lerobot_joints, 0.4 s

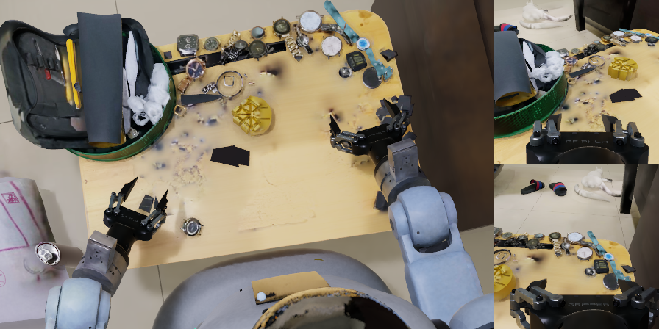R joints -90 81 30 115 5 -31 -4, 408 -211 115, 78 11 -61, 14 -99 0, 103. L joints 100 -63 -31 -113 -9 15 19, 322 194 91, 68 -39 -62, -51 -86 -2, 61. Camera 121 43 1341, 17 -3 -99, -16 -99 0
{"right_j1.pos": -89.6, "right_j2.pos": 81.0, "right_j3.pos": 30.1, "right_j4.pos": 115.0, "right_j5.pos": 5.0, "right_j6.pos": -31.1, "right_j7.pos": -4.1, "right_grip.pos": 100, "left_j1.pos": 100.0, "left_j2.pos": -63.0, "left_j3.pos": -30.7, "left_j4.pos": -113.1, "left_j5.pos": -8.8, "left_j6.pos": 15.1, "left_j7.pos": 18.8, "left_grip.pos": 59}

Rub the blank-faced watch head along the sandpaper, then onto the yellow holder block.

{"right_j1.pos": -89.6, "right_j2.pos": 81.0, "right_j3.pos": 30.1, "right_j4.pos": 115.0, "right_j5.pos": 5.0, "right_j6.pos": -31.1, "right_j7.pos": -4.1, "right_grip.pos": 100, "left_j1.pos": 102.0, "left_j2.pos": -54.2, "left_j3.pos": -26.9, "left_j4.pos": -106.7, "left_j5.pos": -5.2, "left_j6.pos": 3.0, "left_j7.pos": 28.8, "left_grip.pos": 58}
